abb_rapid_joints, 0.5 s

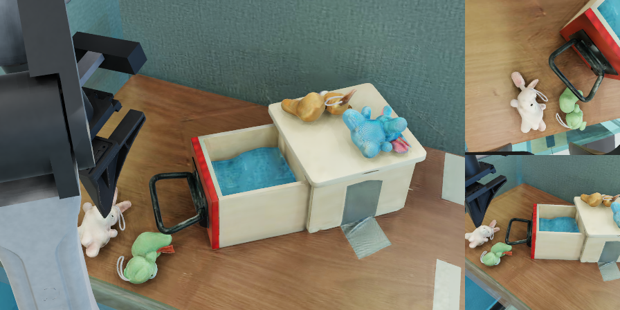R joints 37 97 71 -62 15 43, 229 156 91, 18 -19 -97, -13 -98 16, 71. Camera -181 -201 652, 67 27 -69, 38 -93 0
MoveAbsJ [37.1,97.4,71.5,-62.3,14.7,43.4], vmax, fine, tool0;
g_MoveTo 70.6;

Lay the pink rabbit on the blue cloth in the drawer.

MoveAbsJ [37.7,96.7,71.2,-63.6,12.7,43.2], vmax, fine, tool0;
g_MoveTo 70.0;
